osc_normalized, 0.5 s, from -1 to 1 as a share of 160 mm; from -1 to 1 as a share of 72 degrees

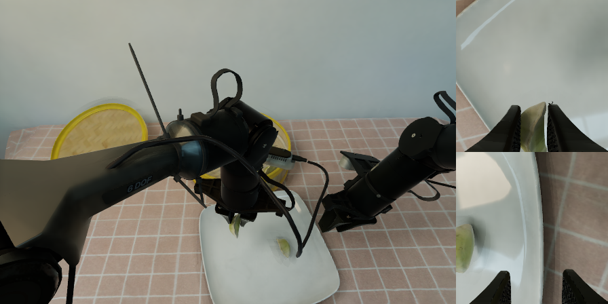R 308 -153 63, -3 42 -91, 19 -89 -42, 31. L 304 25 103, 8 6 -100, -30 -95 -8, 15. Camera 39 31 547, 69 2 -72, -1 -100 -3

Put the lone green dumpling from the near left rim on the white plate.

[0.000, 0.000, 0.000, 0.000, 0.000, 0.000, 0.36, -0.066, -0.019, -0.329, 0.018, 0.030, 0.067, 1.00]
